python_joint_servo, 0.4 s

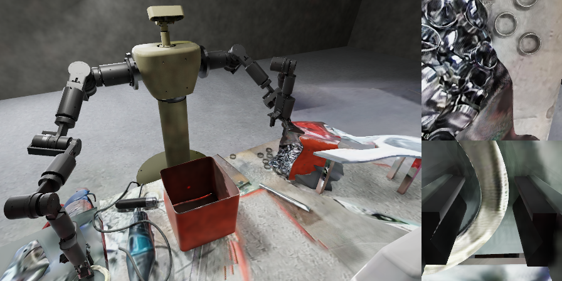R joints -39 66 93 -38 13 92 72, 554 -540 14, 0 0 -100, -100 5 0, 30. L joints -135 -66 121 -112 -58 135 34, 390 430 203, -6 3 -100, -100 -4 6, 78. Camera 1097 -350 821, -73 39 -56, 47 88 0
right.servo_j([-0.681, 1.145, 1.622, -0.668, 0.219, 1.610, 1.258])
right.gripper.move(0.030)
left.servo_j([-2.349, -1.147, 2.117, -1.961, -1.005, 2.355, 0.585])
left.gripper.move(0.078)

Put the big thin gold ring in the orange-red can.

right.servo_j([-0.680, 1.142, 1.622, -0.672, 0.224, 1.611, 1.257])
right.gripper.move(0.000)
